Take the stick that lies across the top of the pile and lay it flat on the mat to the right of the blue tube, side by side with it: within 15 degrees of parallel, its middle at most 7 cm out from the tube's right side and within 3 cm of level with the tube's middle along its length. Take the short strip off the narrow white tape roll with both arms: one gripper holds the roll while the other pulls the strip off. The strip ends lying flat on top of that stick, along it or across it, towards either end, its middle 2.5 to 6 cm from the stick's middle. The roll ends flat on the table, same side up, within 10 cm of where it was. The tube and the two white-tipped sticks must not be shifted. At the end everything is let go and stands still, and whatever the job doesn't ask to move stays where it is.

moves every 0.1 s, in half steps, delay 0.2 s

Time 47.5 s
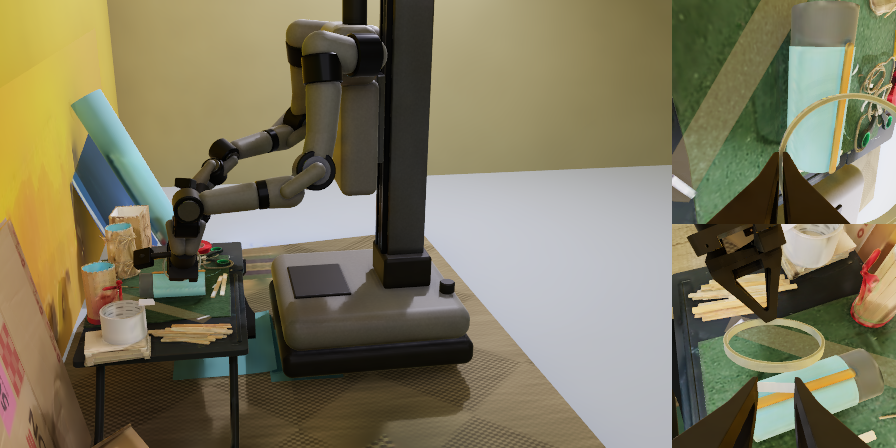C520 R408665679487563424401501517022e475613777 L407683657476578558486438577003e488613647

R504500501
R504500501
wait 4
R499504508508496499500 L504500499493506503498
R495510515516492501500 L507502497489512506498
R490514525526488502500 L511506492480520509498
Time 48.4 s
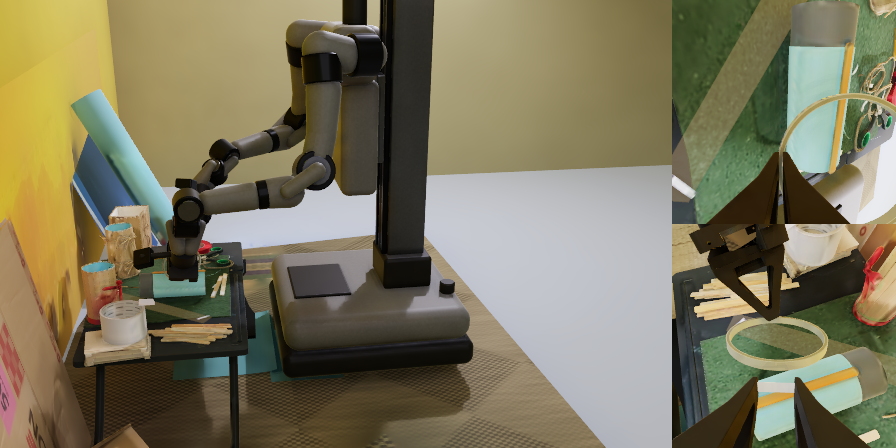C520 R409666679488564424401502517022e475613778 L407683657476578558487438578003e489613647

R483514528532486503500 L517510482476522512498
R483518532536484504500 L517508482474524512498
R481518531536484506500 L517510482474524512498
R481516531534484505500 L515510484473524514498
R481514529534484503500 L517508482473524514498
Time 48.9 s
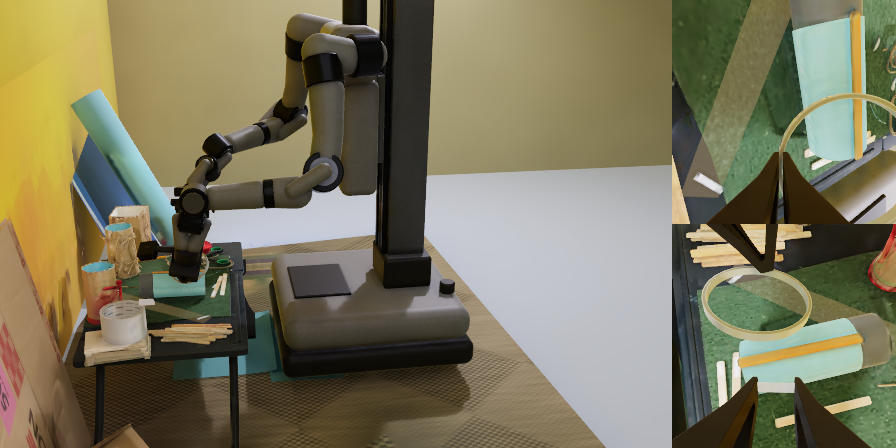C520 R408671686496580441400500506022e467607777 L410685657478585549506451587003e494613642

R482512525534484503500 L519510481474524512498e527484468
R480510525534484505500 L517510481474522512498e525482470
R480512525532484505500 L514506478471522514498
R479514527532484503500 L511504482473524514498
R482534523528488502500 L515508484473524514498
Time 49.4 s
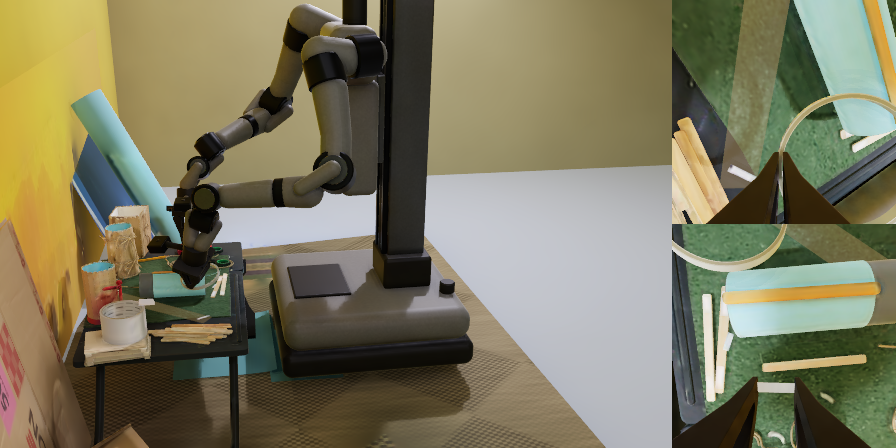C520 R406677694501594467400499492022e457599773 L414687654477591535530472591003e500610636

R483552516524490504500 L515508482474522512498
R493542505514492502500 L510504487482514509498
R501538494506494501500 L506522489485512508498
R498542489 L506540489482516509498
R499530492 L509552493489510506498
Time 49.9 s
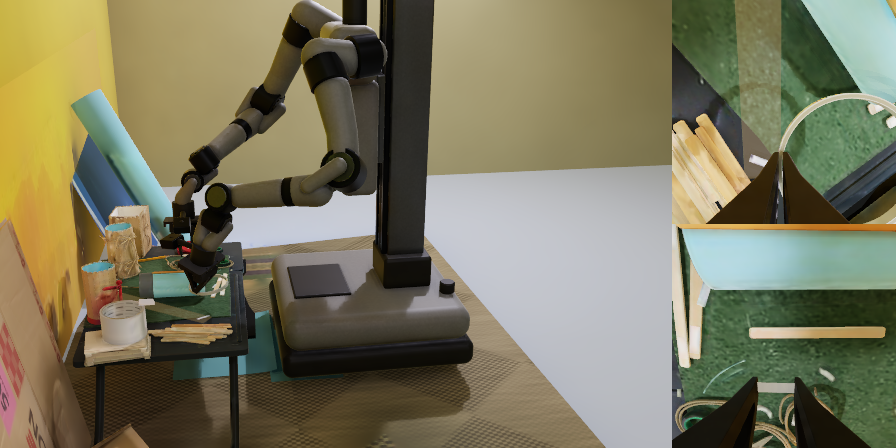C520 R403687700503599487401501485022e453597765 L416689652473594523547492588003e505608632

R503512496 L506552491
R495498495 L499538492
R493496495 L494524499
R493494495 L496510499498500502518
R494496499 L498504498498500500518
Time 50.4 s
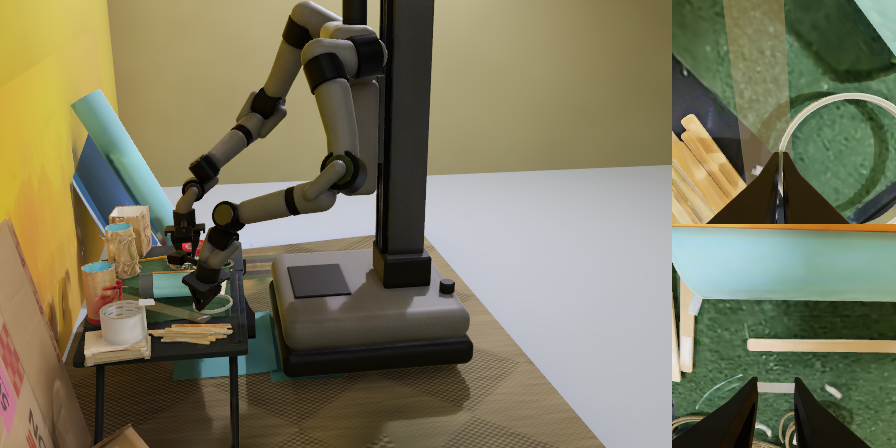C520 R403692700503599487401501484022e453598762 L418700651472594519552498585003e505610634

R496498499 L496498497498500502515
L497498495
L497498495
L497498495
hold
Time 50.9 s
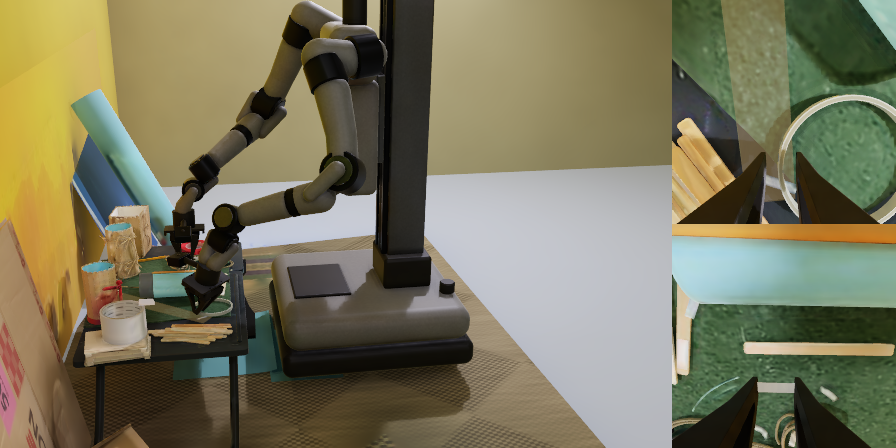C520 R403692699502599487401500484022e453599762 L418701651472594519552498585019e504610635

hold
hold
L505480497
L509462493
L514442486500500500531
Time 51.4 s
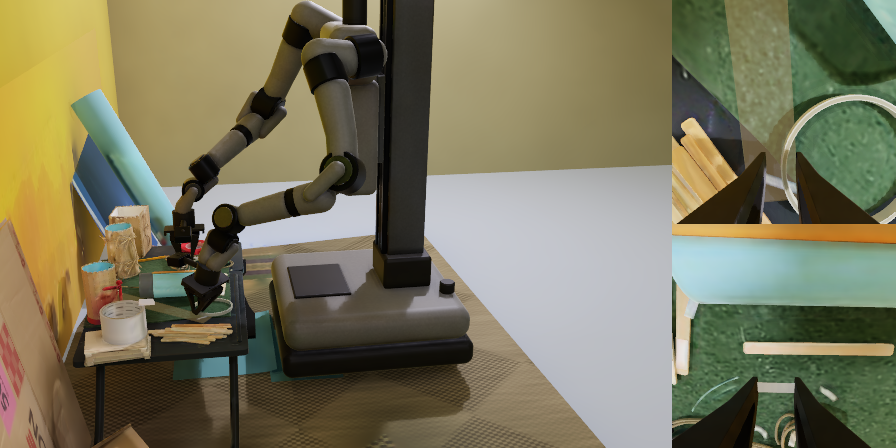C520 R403692699502599487401500484022e453599762 L418701650471594518552499585019e505610634

L518438475498498498531
L519442473498500498519
L515450480
L515460482
L516470488
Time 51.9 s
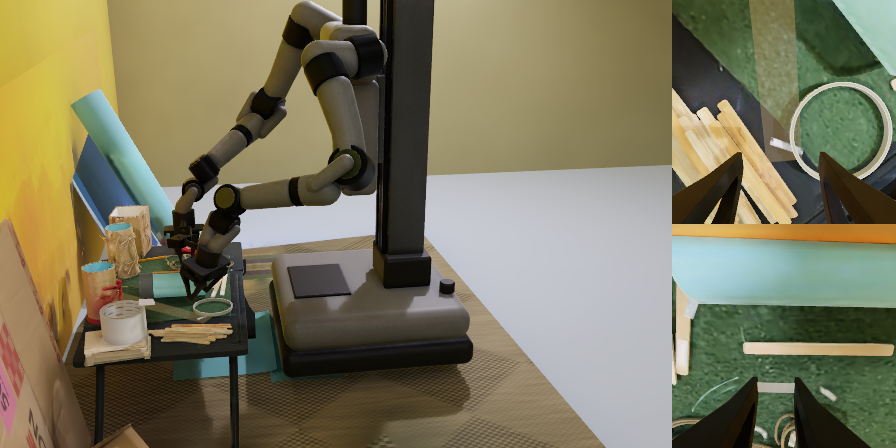C520 R403692699502599487401500484022e453599762 L419688647470594518552501585049e509606628

L513478496
L512480498
L510482500
L509482497
L508484499
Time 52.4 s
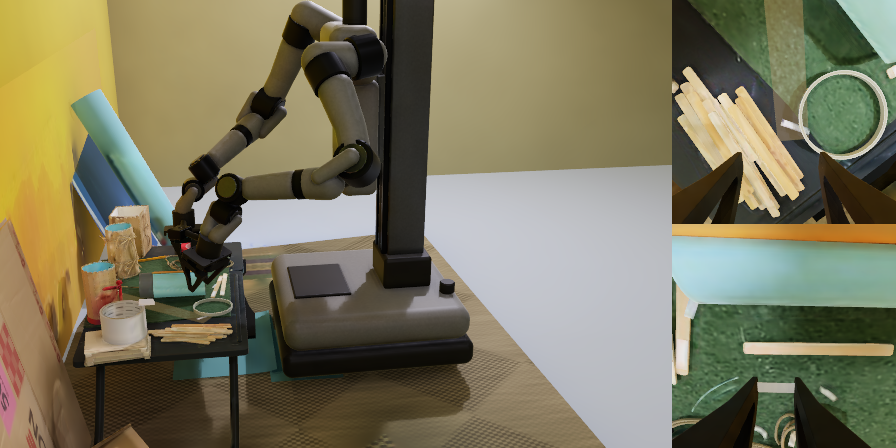C520 R403692699502599487401500484022e453599762 L421681643470594517552501585049e511602624

L510484500
L510484500
L510488502
L508492503
L507496505
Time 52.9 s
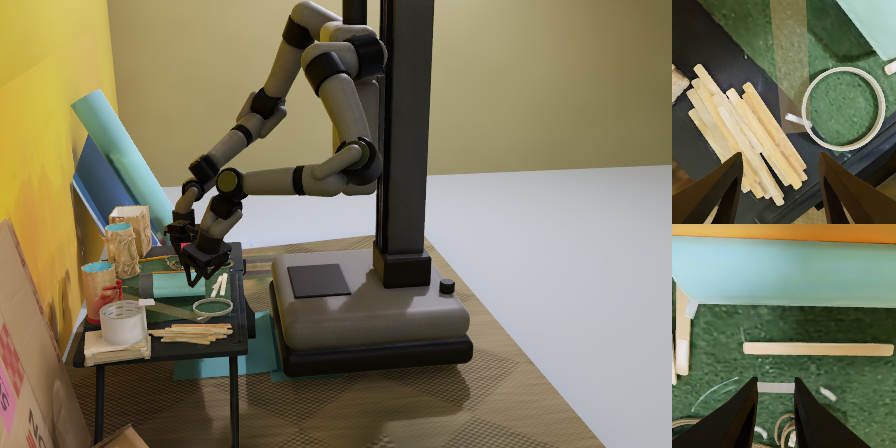C520 R403692699502599487401500484022e453599762 L421678642470594517552501585049e512601623

L507496505
L507496505
L507496507
L503498505
hold
hold
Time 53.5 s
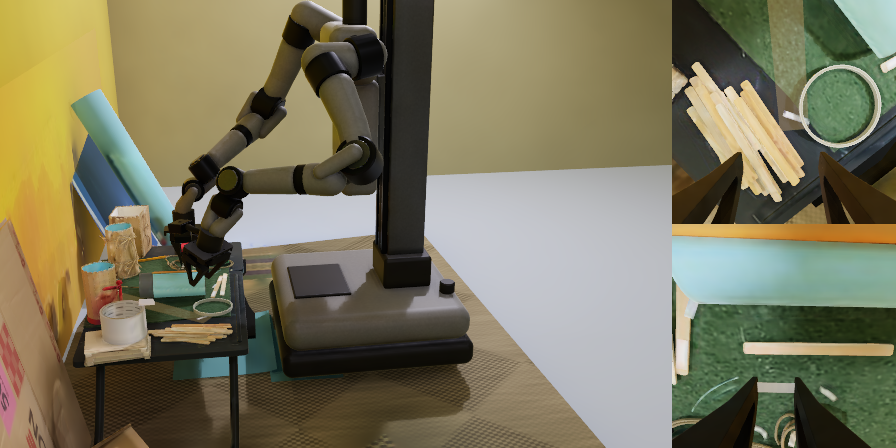C520 R403692699502599487401500484022e453599762 L422677642471594518552500585049e513600622

hold
R504514499
R507530497500498500500
R507526495
R513524494
R505518493
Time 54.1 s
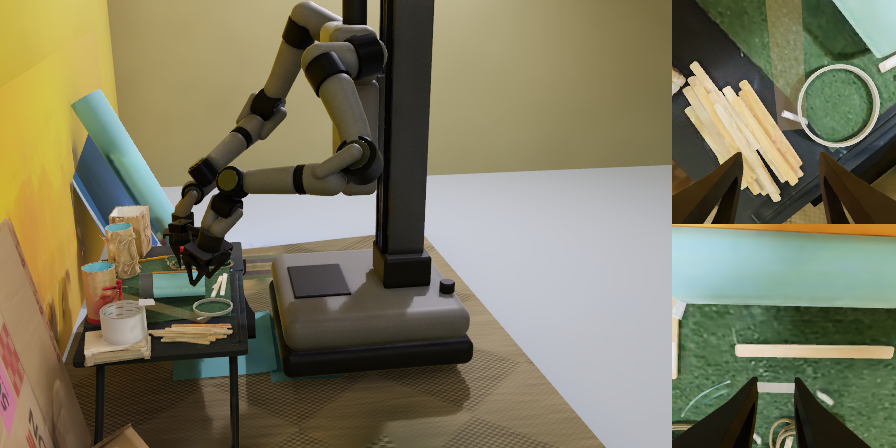C520 R402695699501599487401499483022e454599760 L422678642471594518552500585049e513600622

R505520495
R509516495
R507514495
R505512497
R504514499
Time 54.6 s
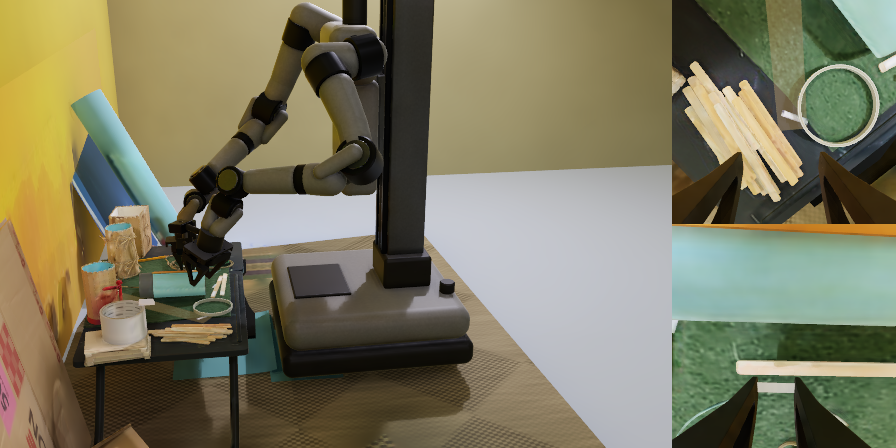C520 R403700698502599487402499483022e455601757 L422678642471594518552500585049e513600622

R504516499
R504510499
R505502497
R505500497
R505500497
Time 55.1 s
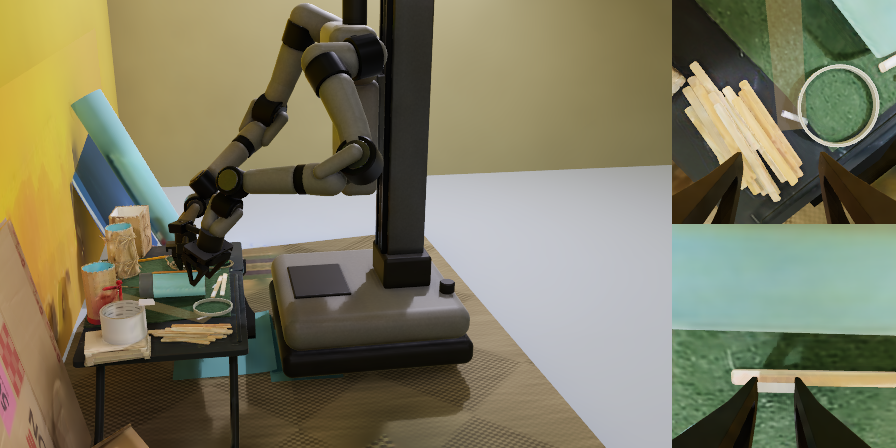C520 R403703699502599487402499483022e455602755 L422678642471594518552500585049e513600622

R503498496
R502498498
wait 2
R502500502500500500514
R502500502500500500512
R502500502500500500508
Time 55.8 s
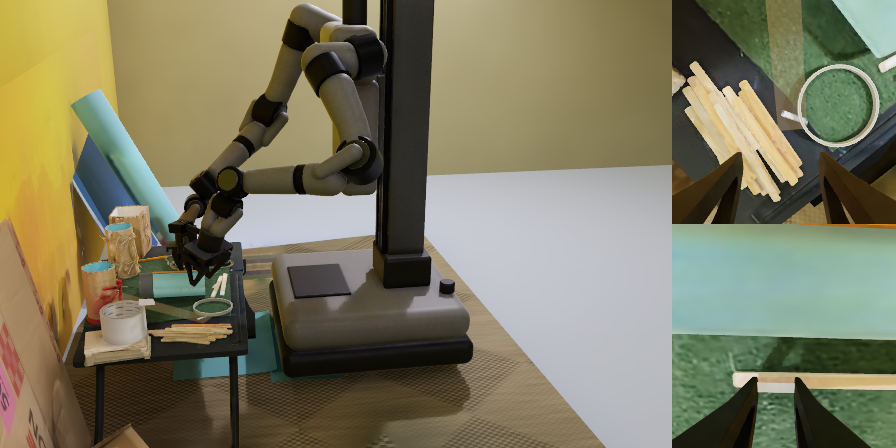C520 R403703698502599487402500483024e455602754 L422678642471594518552500585049e513600622

R500498500
hold
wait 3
R500484500
R500472500
R498454512500498500517
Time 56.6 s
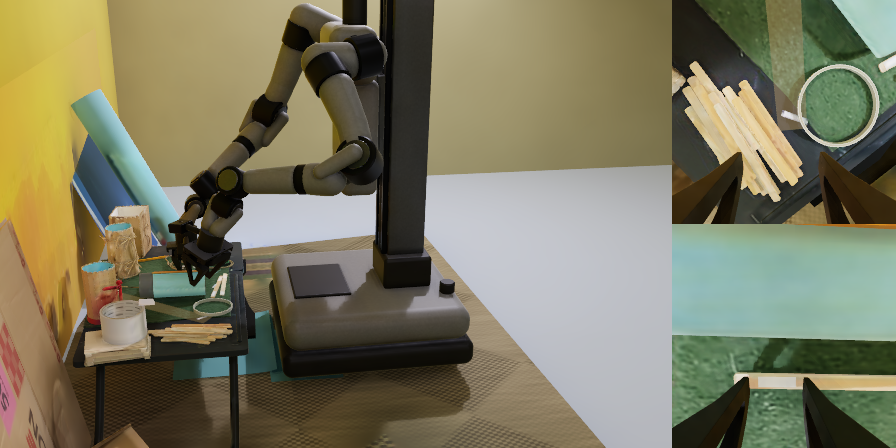C520 R404703698502599486402499483033e455602755 L422678642471594518552500585049e513600622

R494442527502500500517
R485420542502500500511
R486406548
R486416546
R487432542
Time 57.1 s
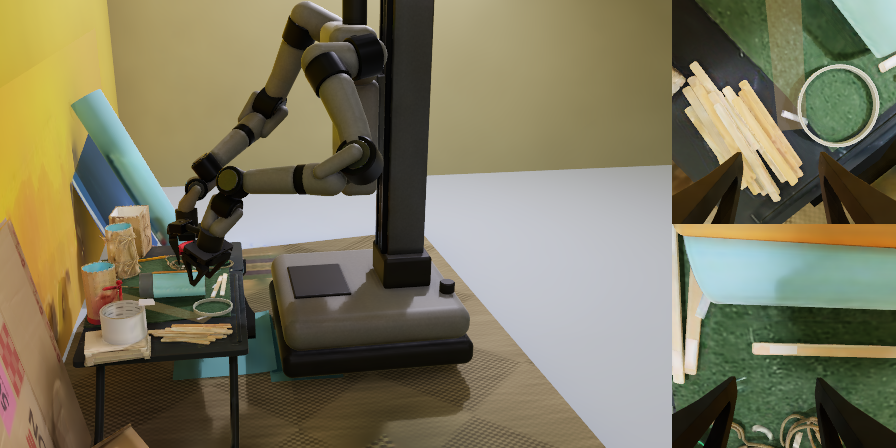C520 R404689700502599484402500482049e454598765 L422677642471594518552500585049e513600622

R498466524
R500488512
R503498505
R504498503
hold
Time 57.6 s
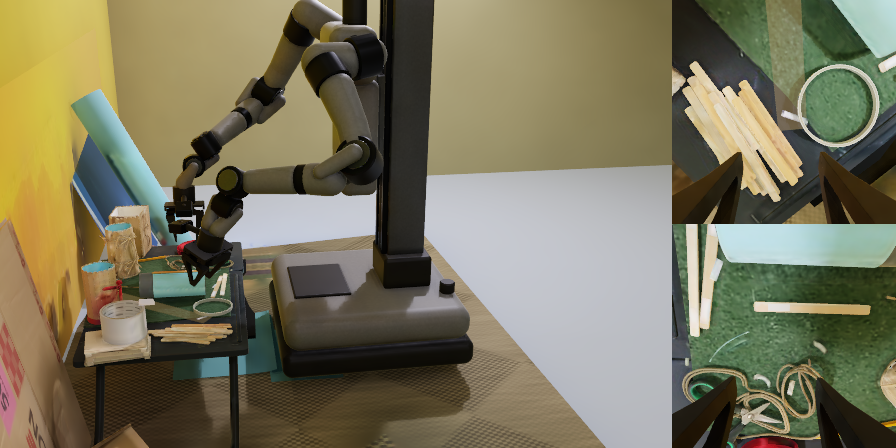C520 R402678706501599485402499482049e452592774 L422677642471594518552500585049e513600622

hold
hold
hold
hold
hold
hold
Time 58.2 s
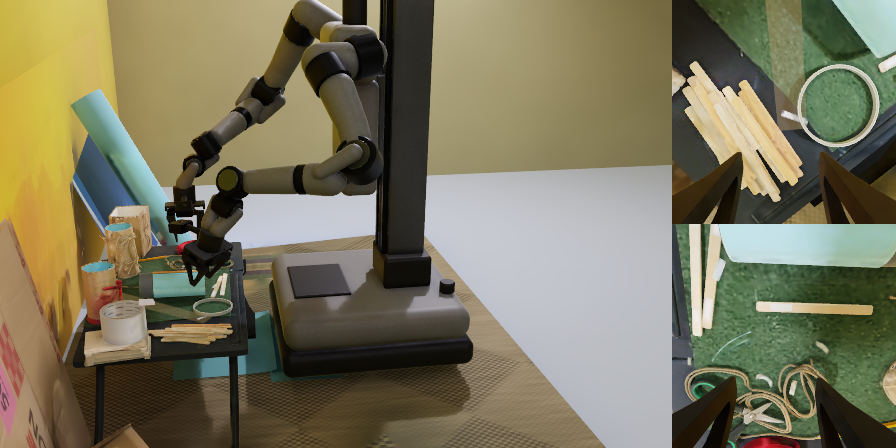C520 R403678706502599485402499482049e452592774 L422677642471594518552500585049e513600622

hold
hold
hold
hold
hold
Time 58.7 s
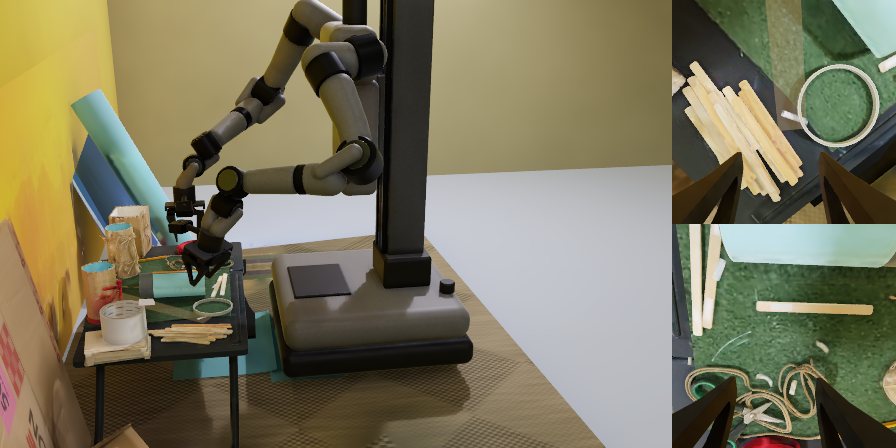C520 R403678706502599485402499482049e452592774 L422677642471594518552500585049e513600622

hold
hold
hold
hold
hold
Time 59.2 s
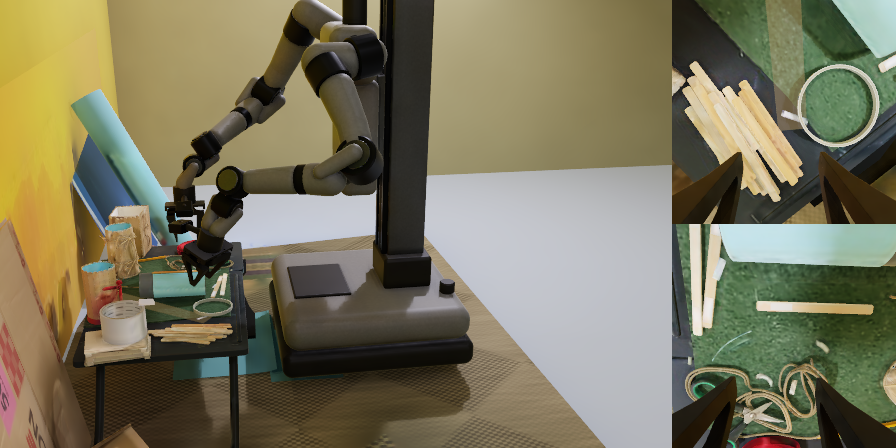C520 R403678706502599485402499482049e452592774 L422677642471594518552500585049e513600622

done
